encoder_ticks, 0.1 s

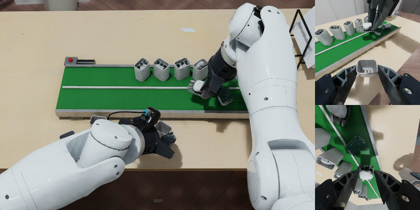R joints -35 -92 89 -43 108 -22 -89, 589 -92 96, 12 32 -94, -94 34 0, 34. L joints 55 -49 -25 -105 -65 36 26, 465 21 77, 59 -42 -69, -58 -81 -1, 42. Camera 3 -3 869, 57 4 -82, 4 -100 -2
1644,998,3059,1554,3280,1793,1039,34,2671,1488,1766,848,1307,2463,2347,42

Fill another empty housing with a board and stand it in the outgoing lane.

1644,1005,3041,1553,3295,1903,1039,0,2670,1488,1766,848,1307,2463,2347,0
